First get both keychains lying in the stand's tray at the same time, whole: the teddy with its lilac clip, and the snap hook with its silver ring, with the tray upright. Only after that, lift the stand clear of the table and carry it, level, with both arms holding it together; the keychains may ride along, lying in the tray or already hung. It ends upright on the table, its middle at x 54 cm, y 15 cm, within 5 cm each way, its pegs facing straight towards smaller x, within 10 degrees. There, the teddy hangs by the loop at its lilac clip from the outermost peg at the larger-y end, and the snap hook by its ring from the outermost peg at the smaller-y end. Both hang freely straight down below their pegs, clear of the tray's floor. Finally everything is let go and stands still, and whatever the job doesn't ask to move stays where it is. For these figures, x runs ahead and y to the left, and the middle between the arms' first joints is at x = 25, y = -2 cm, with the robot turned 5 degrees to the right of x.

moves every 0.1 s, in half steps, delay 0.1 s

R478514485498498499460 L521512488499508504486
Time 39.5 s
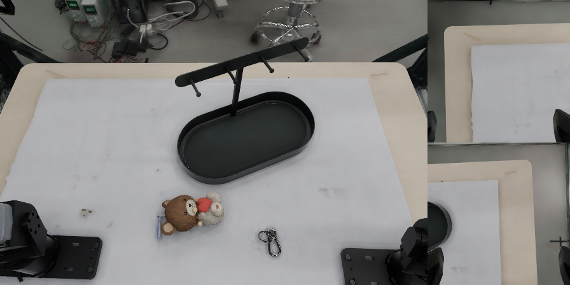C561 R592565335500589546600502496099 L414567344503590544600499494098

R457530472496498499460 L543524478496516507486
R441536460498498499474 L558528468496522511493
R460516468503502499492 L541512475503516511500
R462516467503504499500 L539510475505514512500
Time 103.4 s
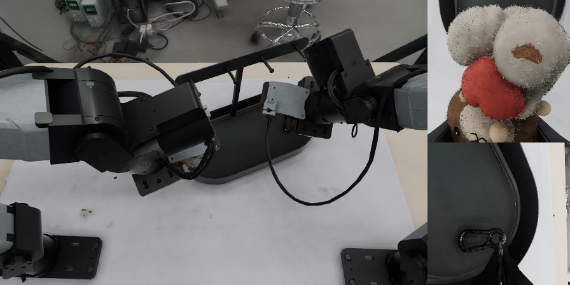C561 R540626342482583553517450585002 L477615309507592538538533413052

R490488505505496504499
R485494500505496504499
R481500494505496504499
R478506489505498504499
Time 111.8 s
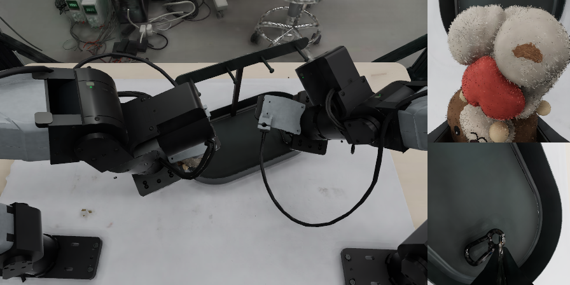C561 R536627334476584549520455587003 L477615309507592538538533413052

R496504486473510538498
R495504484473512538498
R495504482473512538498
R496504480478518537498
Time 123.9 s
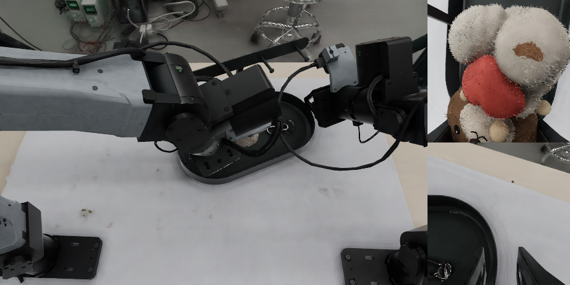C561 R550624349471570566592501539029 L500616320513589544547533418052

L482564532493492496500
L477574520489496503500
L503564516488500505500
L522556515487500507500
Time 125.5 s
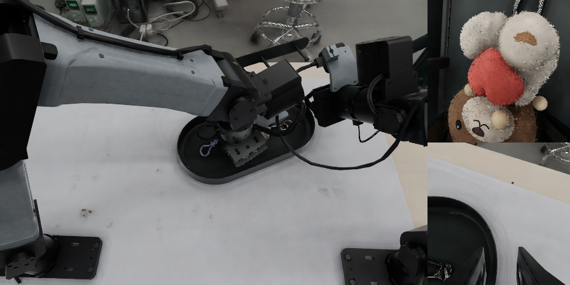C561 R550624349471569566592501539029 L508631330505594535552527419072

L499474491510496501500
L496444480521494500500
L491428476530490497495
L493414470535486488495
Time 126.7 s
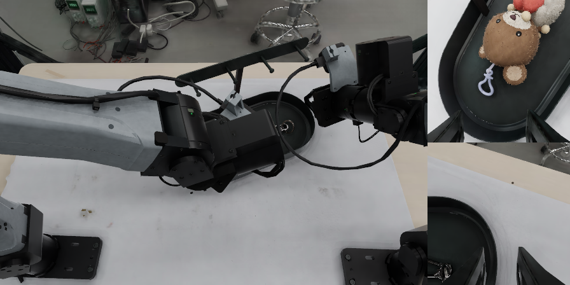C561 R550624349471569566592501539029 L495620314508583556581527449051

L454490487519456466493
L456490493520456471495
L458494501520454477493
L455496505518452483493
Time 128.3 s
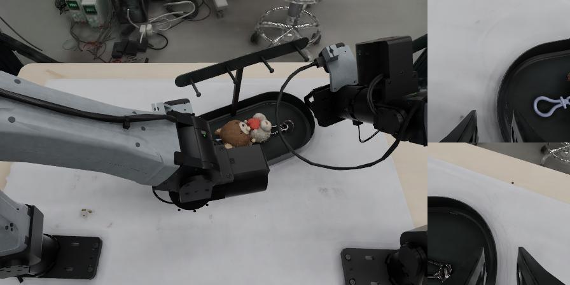C561 R550624349471569566592501539029 L479623317479571567597505526030

L487496521512478495500
L491494516511484497500
L494494513509492499500
L495490509509498499500
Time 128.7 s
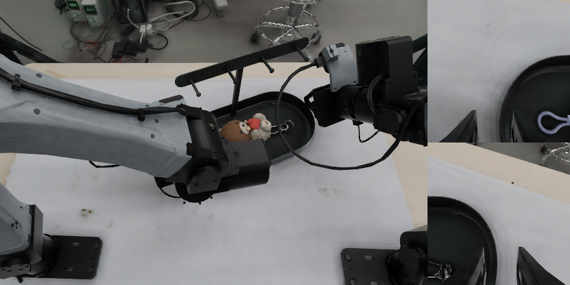C561 R550624349471569566592501539029 L478624319474571566594502535030

L497490510508500500500
L498490508508500502500
L496490507508502502500
L498492506506502502500
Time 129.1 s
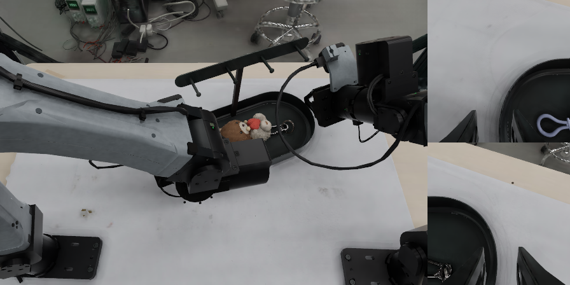C561 R550624349471569566592501539029 L478623320473569567593502536030

L497494503
L497496501
hold
hold
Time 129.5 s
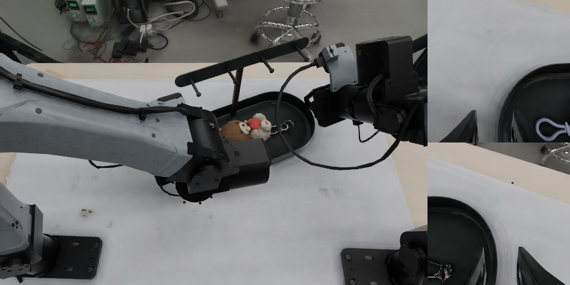C561 R550624349471569566592501539029 L478623320473568568594501535030

hold
R492516498495502496500 L506516494492498498500
R486534498489504494500 L512532487485494493500
R488548498485504493500 L513546485482494492500
R498556499483506493500 L512556487479496493500
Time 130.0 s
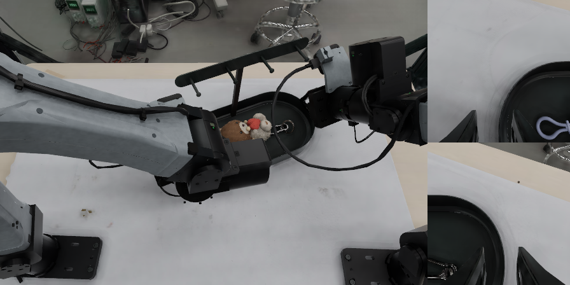C561 R547627348471572563592501540029 L478625319474570566593501536030

R504548501485506493500 L509556490481496494500
R503540503489504494500 L499556491480498498500
R503526505493504496500 L493544489485500502500
R501518503 L489534488487500507500
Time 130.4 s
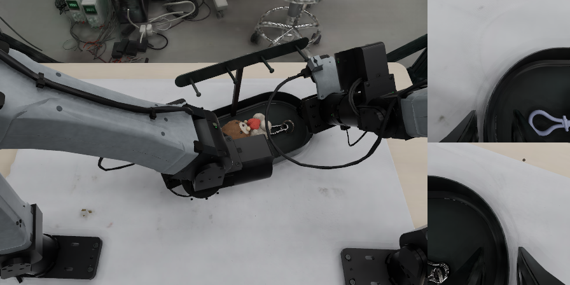C561 R548633348474577558592501539029 L481630320476576561592498538030

R501510503 L491526489490502505500
R501508503 L492524491492500506500
R504510501499502497471 L492522491492500504470
R502510501499502497471 L492522491492500504470
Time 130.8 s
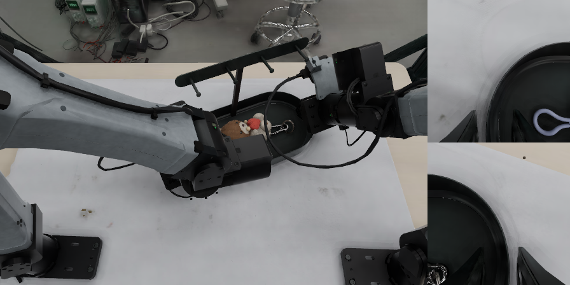C561 R548633348475577558592501538010 L480631319476576560593500538009

R501510498498502499490 L494518494495500503491
R495510496 L499516496
R495510496 L499516496
R495510496 L499516496
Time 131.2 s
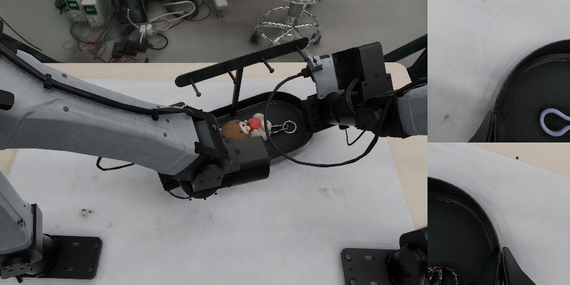C561 R549633349477577559593500536004 L479631319475576560593502537003

R495486496 L499492496
R495464496 L499470496
R488444498 L494452498
R482426505505498504497 L491434503
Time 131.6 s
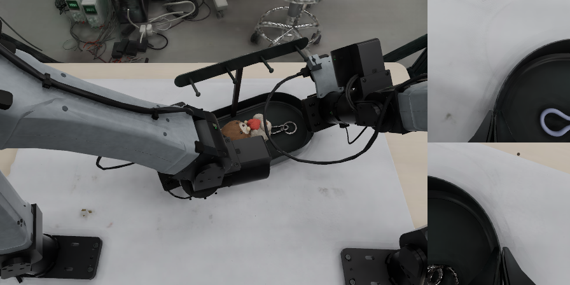C561 R549632347479581555593500536004 L479630317475579556593504537003

R460422513511504506497 L466432523506504495498
R445422521515508505497 L444436543510510495498
R454434519517508505497 L454450540511508497498
R452448519515510505497 L448462540511510499498
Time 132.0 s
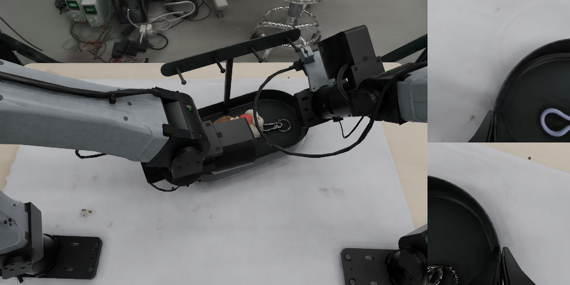C561 R542626347480581555594501533004 L472623320477580556594504533003

R445462516512510502497 L439476542509510497498
R429462518511510504497 L425476544507512498498
R428466517511512504497 L419474546507512498498
R429468513511514504497 L421476544506514500498
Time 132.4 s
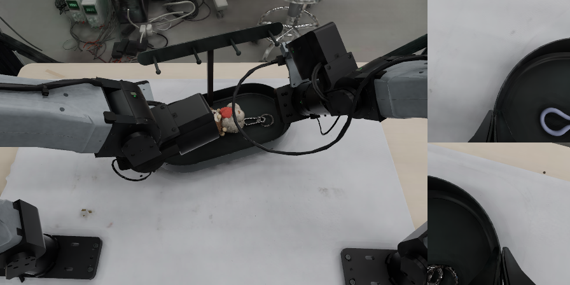C561 R533625348484581557596500527004 L461623325482580558596503527003

R429470511510514503497 L422478542506514500498
R427472511510514503497 L424478543506514500498
R427470513510514503497 L423480545508514500498
R429472511510514501497 L425478544508514502498
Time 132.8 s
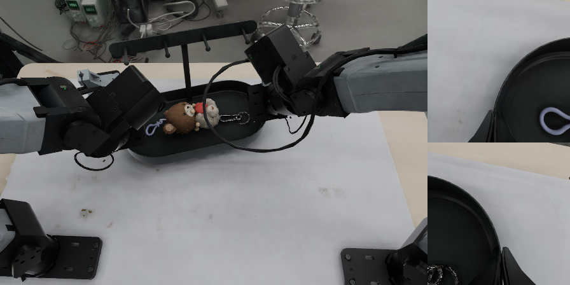C561 R523625348488580558598500521004 L450623330486580558598502521003

R429470511510514501497 L425478544508516502498
R427470511510514501497 L425478546508516500498
R431470512510514501497 L427478544508516500498
R430472509510516501497 L429478545508518500498
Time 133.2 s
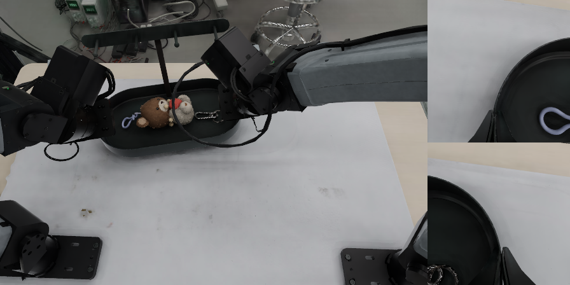C561 R509625348493581559599499513004 L435623336492581558599501513003

R431472507512518502497 L430478549508520500498
R443472507513516500497 L443478543510518501498
R451480508513514500497 L454488538511514499498
R459490510513512500497 L461498536511512499498
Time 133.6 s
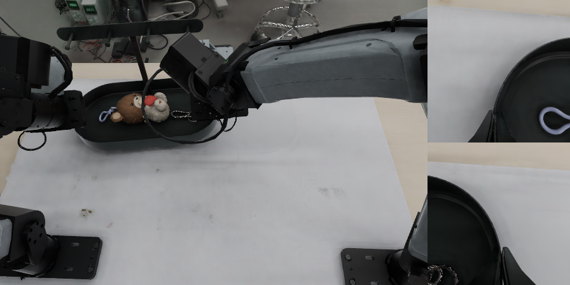C561 R500625348496581559600500506004 L425623341496581558600501506003

R473490512513508500497 L476496528509510499498
R484496510511506499497 L487502521509506499498
R494498513511504497497 L498508518509504497498
R495502517511502497497 L498510518509502497498
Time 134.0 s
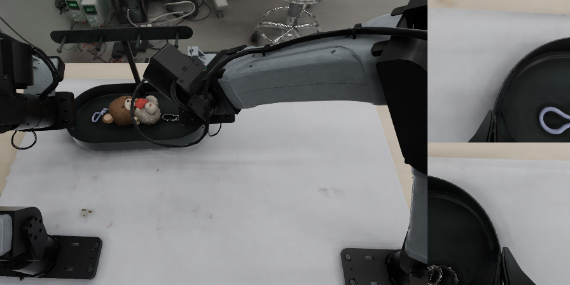C561 R495630348499581559600499503004 L420628343498581559600500503003

R495494515511502499497 L499500516509502499498
R498492514513502500497 L502496515511502499498
R500492513513502500497 L503496516511502499498
R501496511511502499497 L504498514509502499498
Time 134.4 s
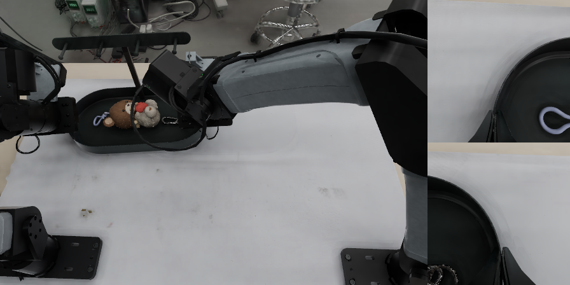C561 R494632349499580560600499503004 L420631343498581559600500503003

R504502508509502499497 L505502512507502498498
R503506503506502500497 L506508508505502497498
R504510501 L507514504
R506508500 L508514500
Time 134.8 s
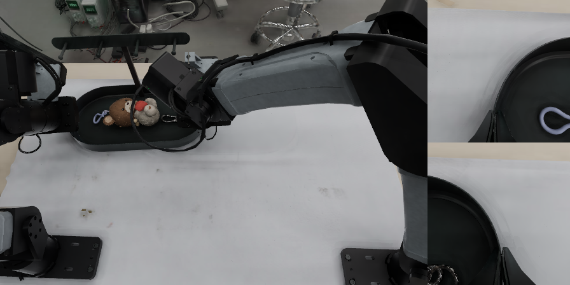C561 R494633350499578562600499503004 L419631345497578562600502502003

R507508498 L509514499
R505508497 L508514496
R505508497 L508514494
R505508497 L508514494
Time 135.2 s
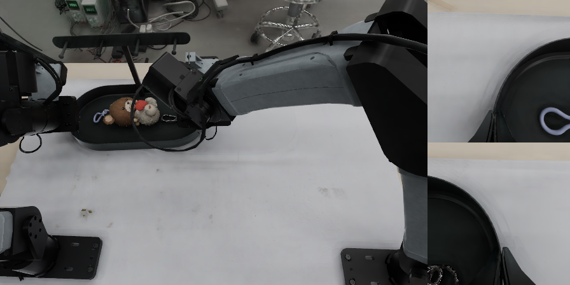C561 R494633350499578562600500502004 L419631346497578563600502502003

R505508497 L508514494
R505508497 L508514494
R505508497 L508514494
R505506497 L508514494
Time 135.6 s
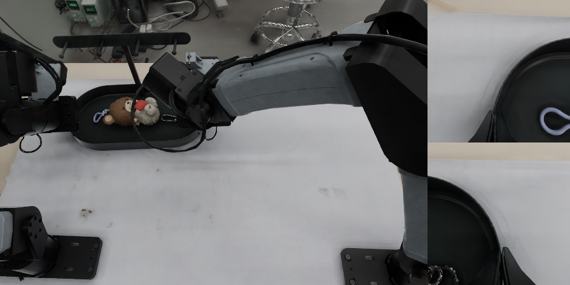C561 R494633350499578563600500502004 L419631346497578563600502502003

R507508498 L508514494
R507506498501500496524 L508514494497500495526
R507508498501500496524 L508514494497500495526
R510508495500500494516 L508510494497500495516
R514510496500500494500 L508498500
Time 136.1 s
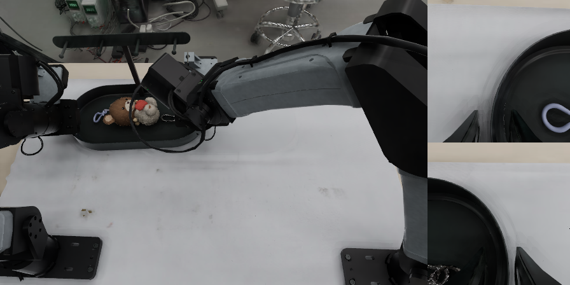C561 R493632350497577564600501502027 L419633345497579561600501503027

R513508498 L505496504
R511506499 L503496503
R508474502509498497500 L501470504513504500500
R510448503520498498500 L496444505523504501500
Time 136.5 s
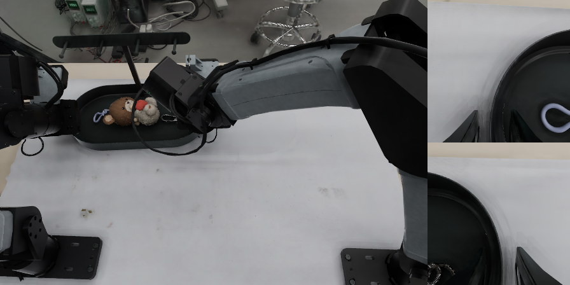C561 R495634350500577564600498502027 L419632345498578562600500503027

R510426501528490505540 L497440503519498500500
R510404501532484510540 L494456498507492498500
R518404495530472512521 L492474491487480494500
R525414487526464510500 L492462500482470490500
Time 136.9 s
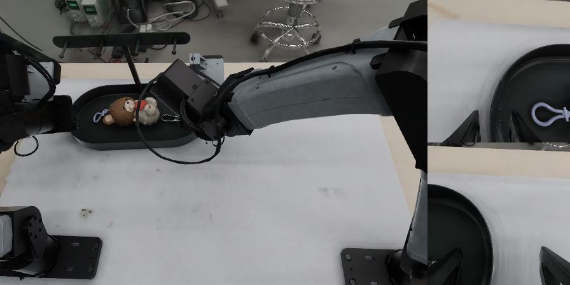C561 R496625349491566575600503509067 L419628342498578563600498505027

R531430481521458507500 L487448508484464491500
R527440479518454508500 L487450507484460491500
R527444481518452510500 L487462500480458491500
R523448480516450509500 L489464503480458491500
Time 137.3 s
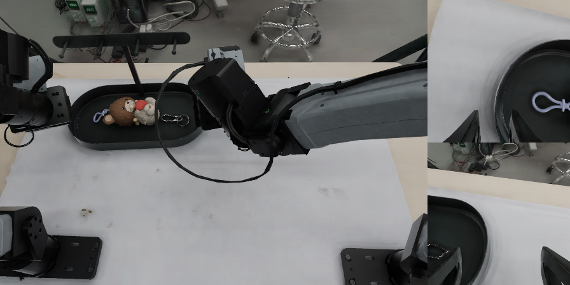C561 R502615346472554579595507529068 L418624339493587549597494524027

R518448476516448509500 L490468505480458491500
R515446473518446510500 L492468506480458491500
R513444471519444512500 L494472505478460491500
R512444470521444513500 L496472507478460491500
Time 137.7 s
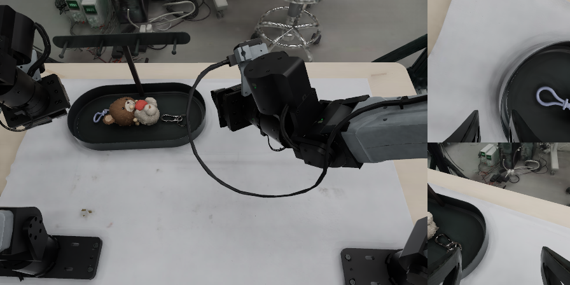C561 R507608344453545576587508549068 L418622337490595530590495544027

R508444467520442515500 L498476508478460491500
R508444463520440515500 L500478508478458489500
R506442460522440515500 L503480509481458486500
R506440456524438516500 L507482511485458483500
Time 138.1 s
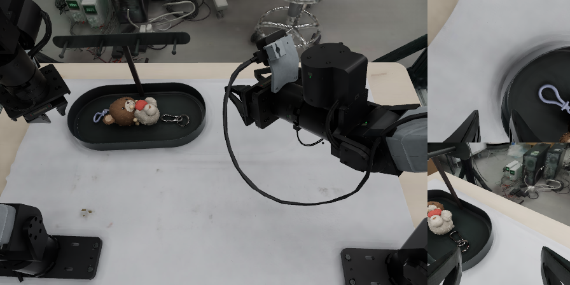C561 R512601342435533568574508567068 L418621336492599512579499561027

R506442454524438516500 L509484511488456479500
R509442451524438516500 L509488511491454476500
R510440447524436518500 L513488512492454472500
R511440445524436518500 L515490511492456472500
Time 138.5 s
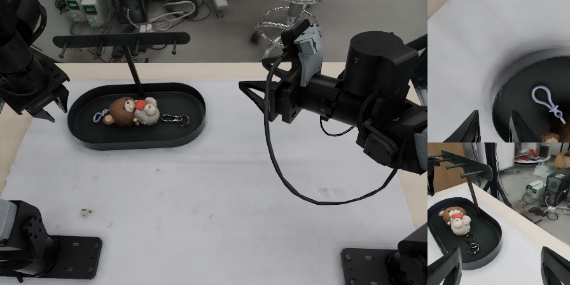C561 R517594339419520555556505582068 L420621336501600503563497577027

R501454450517448512500 L513488511496468480500
R494472454510462507500 L515490511496468480500
R492478466507474504500 L517490512493464477500
R496480478505484504500 L519492514492458472500
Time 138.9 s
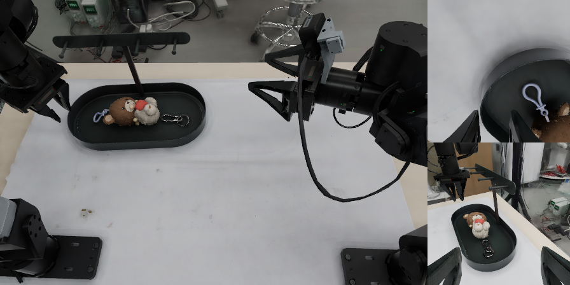C561 R517590335410514540541502591068 L422621336512599500548494587027

R500480485505490504500 L522494515491456470500
R502482488505492504500 L524492516491456470500
R501484490503494503500 L526492519491456470500
R500490494 L524492518490458472500
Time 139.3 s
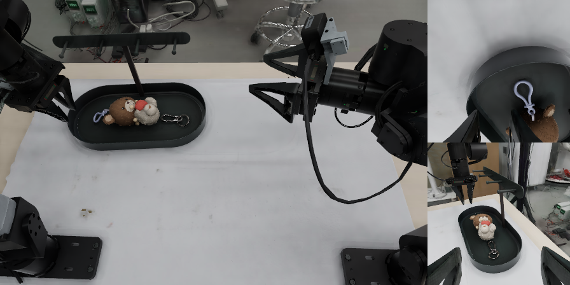C561 R517588333408512537538501593068 L426623337526596499527494596027

R501494498 L521490519492460472500
L517490518495466477500
L517490518495468477500
L517494518493466477500
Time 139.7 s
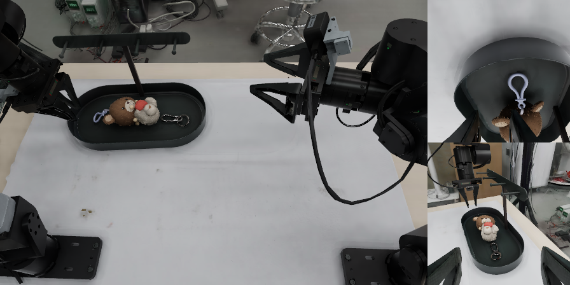C561 R517588333407512536536501593068 L428623337537593500510496599027

L515498513492470479500
L510498507494480486500
L508498502495488490500
L504500499495494494500
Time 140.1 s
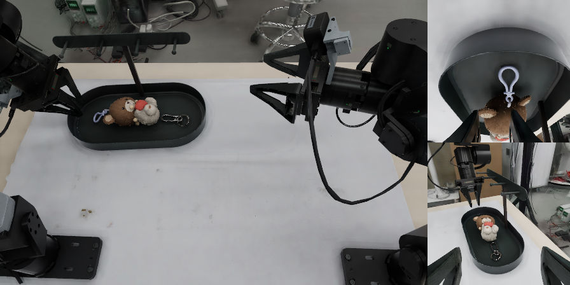C561 R517588333407512536536501593068 L430622339544590503497498600027

L500502500497496497500
hold
hold
hold
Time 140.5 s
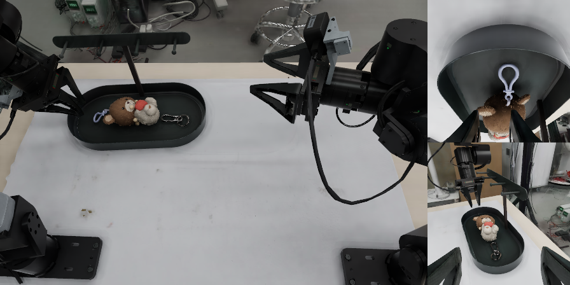C561 R517588333407512536536501593068 L431622339545589503495499600027

hold
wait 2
L510512509505498497506
L521526519511494497506
L520524510508496496500
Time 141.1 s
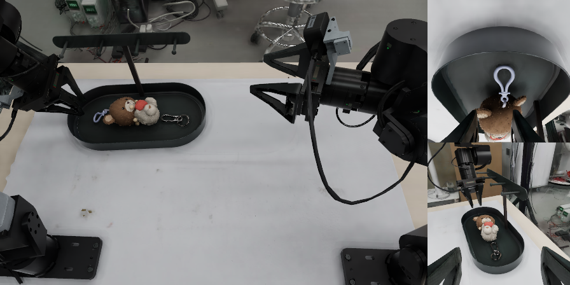C561 R517588333407512536536501593068 L431624343546589509493494600032

L525524500501496496500
L528524505503498497500
L525522501
L522522496
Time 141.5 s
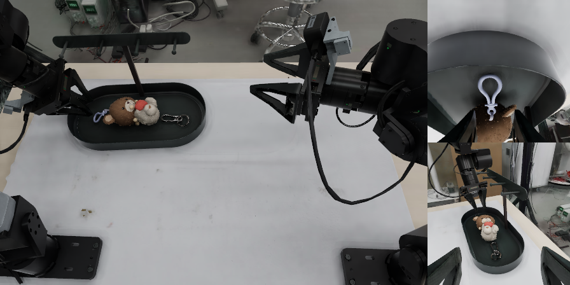C561 R517588333407512536536501593068 L433628344547588512490491599032

L520522496
L521522494
L517514493
L516514495
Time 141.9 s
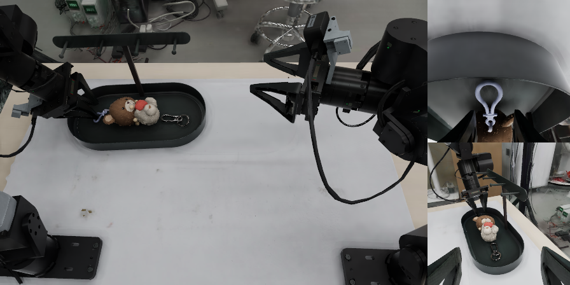C561 R517588333407512536536501593068 L435631344547588512489492599032

L518516497
L518518495
L519520493
L514514494
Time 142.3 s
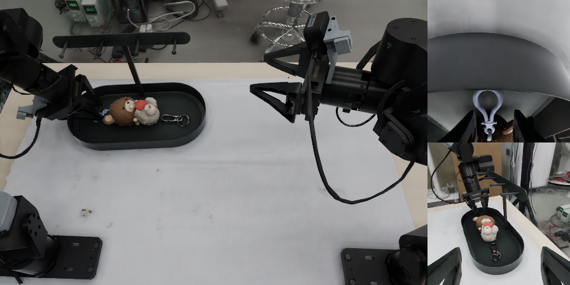C561 R517588333407512536536501593068 L436633345547587513489491599032

L513508492
L511504493
L510504495
L510504495
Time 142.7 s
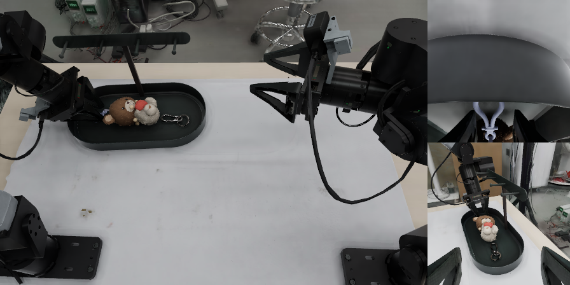C561 R517588333407512536536501593068 L436634345547587512489492599032

L510504495
L508502494
L503502497
hold
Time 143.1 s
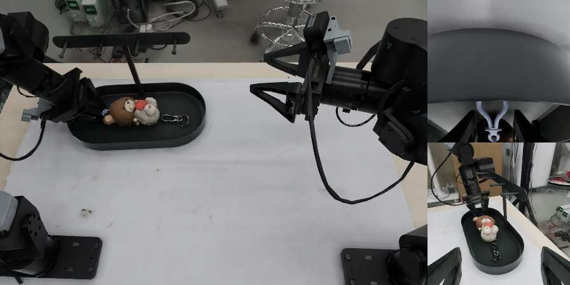C561 R517588333407512536536501593068 L437634344547587511490493599032

hold
hold
L500500500502500501468
L500500500502500501468
L500498500502500501487
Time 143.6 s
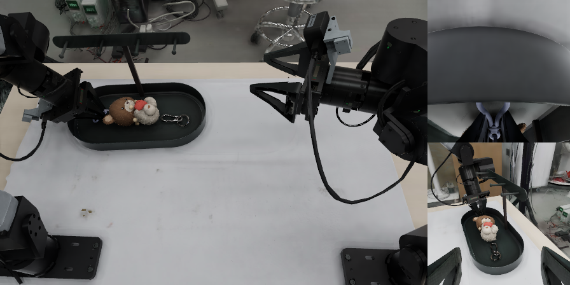C561 R517588333407512536536501593068 L438634344549587511491492599010

L494502498501500503491
L494502498501500503491
L494502498501500503491
L496502499
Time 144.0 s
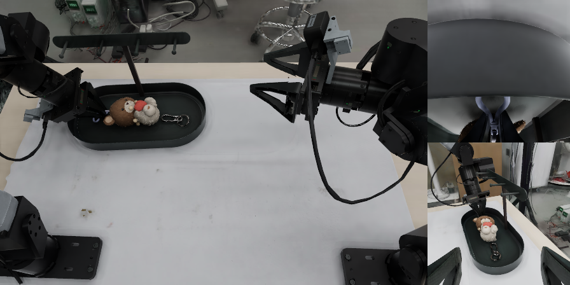C561 R517588333407512536536501593068 L438634344549586512491492599010

L496502499
L496502499
L496502499
L496502499
L496502499
L496502499
L496502499
L490484497510510507491
L487466496522520511491
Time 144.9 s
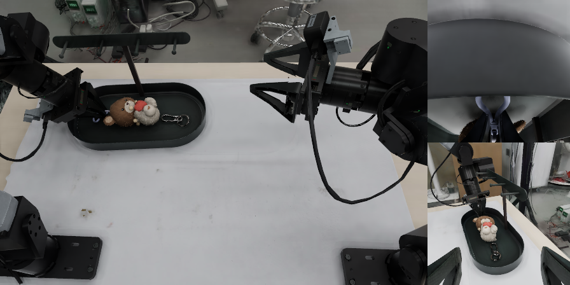C561 R517588333407512536536501593068 L438634344548587512491491599010

L487456496530528518491
L492450498534532519491
L494454492533532523491
L497458484530530526491
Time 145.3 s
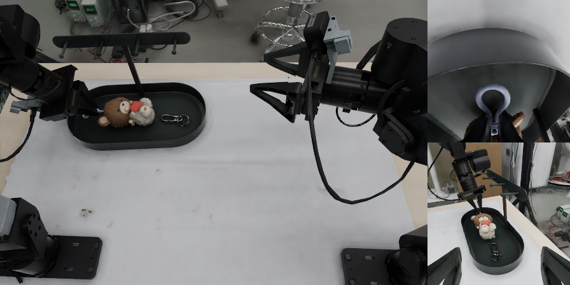C561 R517588333407512536536501593068 L434629343538590521506475597010

L498464480528530530491
L497466482528528532491
L497470482528528532491
L496472486527526534491
